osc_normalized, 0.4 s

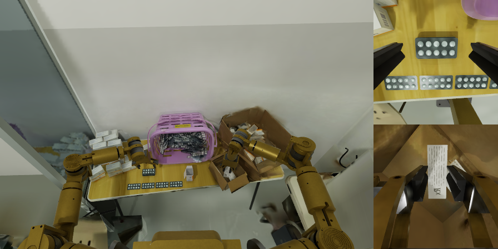R 527 -262 46, 17 -6 -98, -31 -95 0, 29. L 544 254 73, 15 0 -99, 3 -100 0, 89. Camera -84 -6 1234, 65 0 -76, -1 -100 -1

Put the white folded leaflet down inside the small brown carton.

[0.004, -0.004, -0.019, 0.002, -0.005, -0.009, 0.04, 0.000, 0.000, 0.000, 0.000, 0.000, 0.000, -1.00]
